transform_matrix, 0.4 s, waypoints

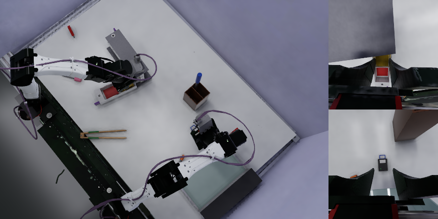R 451 -295 59, 8 71 -70, 99 -11 0, 58. L 353 93 65, 48 -13 -87, -26 -97 1, 40. Camera 199 -348 1356, 15 18 -97, 75 -66 0
right matrix: 0.079 0.993 0.083 0.451 0.691 -0.114 0.714 -0.295 0.718 0.001 -0.696 0.059; gripper: 0.058
left matrix: 0.841 -0.255 0.478 0.353 -0.218 -0.967 -0.133 0.093 0.496 0.008 -0.868 0.065; gripper: 0.040

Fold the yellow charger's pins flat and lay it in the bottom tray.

right matrix: 0.079 0.993 0.083 0.451 0.691 -0.114 0.713 -0.295 0.718 0.001 -0.696 0.059
left matrix: 0.851 -0.255 0.459 0.348 -0.223 -0.967 -0.124 0.096 0.476 0.003 -0.880 0.057; gripper: 0.020
